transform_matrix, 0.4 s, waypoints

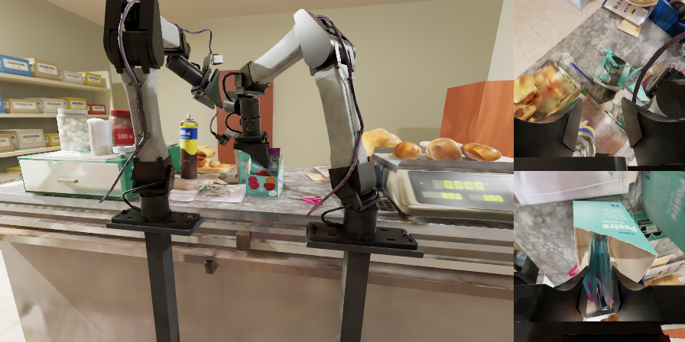R 253 7 105, 18 -1 -98, 98 3 18, 32. L 351 196 290, 60 -61 -52, -70 -71 2, 60. Camera -476 -106 243, 96 18 -22, 18 -98 0
right matrix: -0.029 0.983 0.180 0.253 0.999 0.032 -0.014 0.007 -0.020 0.180 -0.984 0.105; gripper: 0.032
left matrix: 0.377 -0.703 0.603 0.351 -0.355 -0.711 -0.607 0.196 0.855 0.015 -0.518 0.290; gripper: 0.060

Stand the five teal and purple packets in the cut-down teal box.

right matrix: -0.022 0.991 0.130 0.246 0.998 0.029 -0.053 0.000 -0.056 0.129 -0.990 0.087; gripper: 0.000
left matrix: 0.378 -0.703 0.602 0.351 -0.355 -0.711 -0.608 0.196 0.855 0.016 -0.518 0.290
